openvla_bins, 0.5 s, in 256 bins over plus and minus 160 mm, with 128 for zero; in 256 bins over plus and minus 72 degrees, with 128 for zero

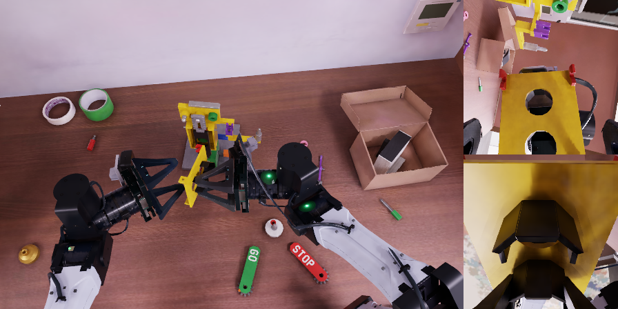R -56 60 682, -100 3 7, 7 67 74, 32. L -111 44 697, 84 -44 32, -3 -62 -78, 84. Camera 919, -2 -47 -88

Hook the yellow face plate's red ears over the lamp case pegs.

98 129 182 146 179 137 0 103 104 157 178 96 140 229
